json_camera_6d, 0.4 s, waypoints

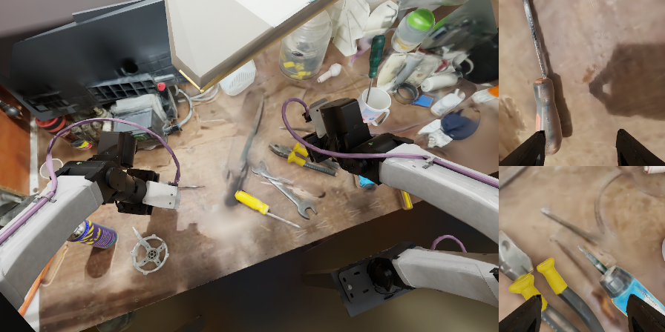R 185 -79 659, -6 -28 96, 90 -43 -7, 57. L -252 78 651, 6 24 97, -11 97 -23, 48. Camera 700, 0 -41 -91
{"right": {"position": [0.185, -0.079, 0.659], "rotation": [-0.436, -0.855, -0.279, 0.898, -0.434, -0.073], "gripper": 0.057}, "left": {"position": [-0.252, 0.078, 0.651], "rotation": [0.992, 0.092, -0.088, -0.111, 0.966, -0.233], "gripper": 0.048}}

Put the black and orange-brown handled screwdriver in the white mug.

{"right": {"position": [0.137, -0.026, 0.651], "rotation": [-0.577, -0.806, -0.135, 0.808, -0.587, 0.050], "gripper": 0.058}, "left": {"position": [-0.278, 0.049, 0.646], "rotation": [0.994, 0.099, -0.040, -0.104, 0.980, -0.171], "gripper": 0.047}}
